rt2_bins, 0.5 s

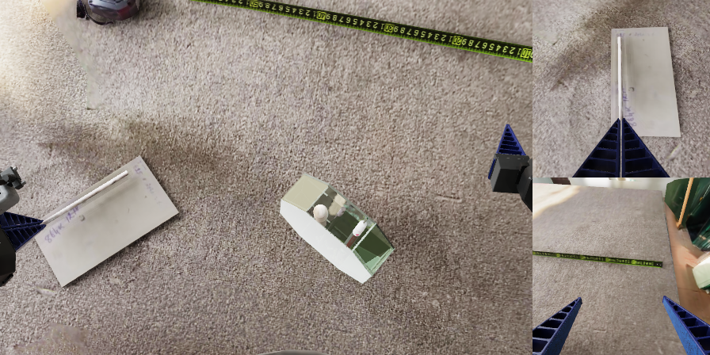R 440 -215 207, 81 13 -58, 17 -99 1, 103. L 238 350 29, 46 -41 -79, -66 -75 0, 4. Camera 143 27 860, 26 7 -96, 24 -97 0

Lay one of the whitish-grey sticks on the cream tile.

0 128 128 128 128 128 128 0 128 127 120 128 128 128 255
